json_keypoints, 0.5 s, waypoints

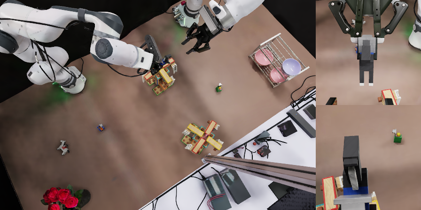R 387 -18 499, 10 58 -81, 98 -19 -1, 23. L 409 120 560, -12 -79 -60, -99 15 0, 49. Camera 724 -233 1329, -19 12 -97, 53 85 0
{"right": {"points": [374.3, -88.2, 595.6, 365.8, -14.5, 499.0, 407.7, -22.5, 498.6]}, "left": {"points": [423.1, 214.3, 633.0, 374.6, 124.9, 560.6, 442.5, 114.7, 560.2]}}

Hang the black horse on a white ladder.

{"right": {"points": [376.8, -84.9, 594.7, 378.3, -14.2, 497.3, 398.0, -17.8, 497.1]}, "left": {"points": [423.9, 212.6, 633.7, 375.6, 123.4, 561.1, 443.1, 113.3, 560.6]}}
